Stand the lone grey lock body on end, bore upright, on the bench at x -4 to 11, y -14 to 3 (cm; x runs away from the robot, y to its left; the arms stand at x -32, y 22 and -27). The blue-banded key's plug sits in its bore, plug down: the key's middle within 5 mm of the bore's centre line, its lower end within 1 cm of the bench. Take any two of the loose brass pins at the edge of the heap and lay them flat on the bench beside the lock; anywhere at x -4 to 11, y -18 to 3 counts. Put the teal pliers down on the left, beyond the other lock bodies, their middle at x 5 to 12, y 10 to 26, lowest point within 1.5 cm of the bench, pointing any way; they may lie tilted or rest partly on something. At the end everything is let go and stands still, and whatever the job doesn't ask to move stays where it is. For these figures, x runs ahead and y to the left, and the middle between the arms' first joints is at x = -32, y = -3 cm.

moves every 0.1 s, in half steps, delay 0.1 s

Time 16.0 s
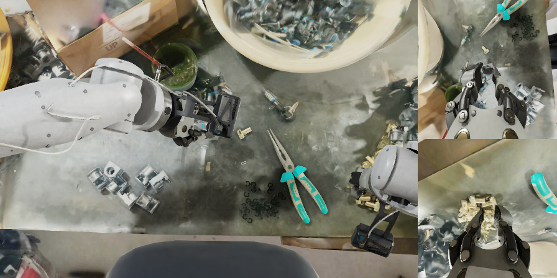C580 R584782280500600501405499531018e621658244 L512757305569573499491507401019e412667273

R504500502500498498478 L521502509476464463490
R504500502500500500487 L508520503487480481490
R504500502500500500487 L498534502496494496490
R502500502500500500487 L498522504
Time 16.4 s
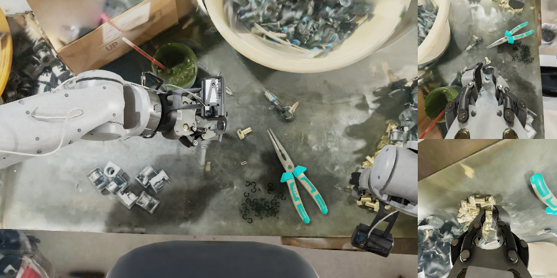C580 R584782280500600501405500531014e621657245 L514760306577564502503499400019e409674271

L500508500
R500492496
R498484494
R496454492
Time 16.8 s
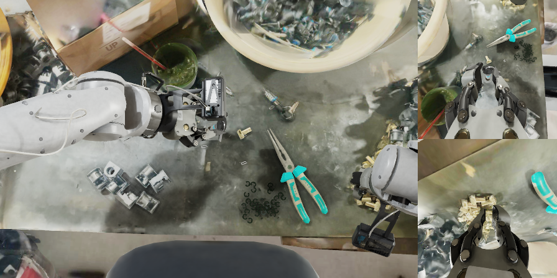C580 R585779279500600501405500531014e621654243 L514760306577564502503499400019e409675271

R496426494e508446473
R496428500e504444476
R498444502
R500472500
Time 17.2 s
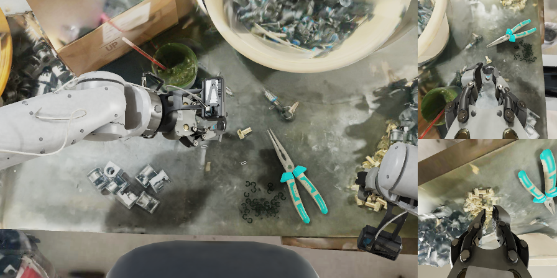C580 R584768279500600501405500531014e622649240 L514761306577564502503499400019e409675271

R498490500
hold
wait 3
R480500503500506500490 L498500502
R460502508500512500490
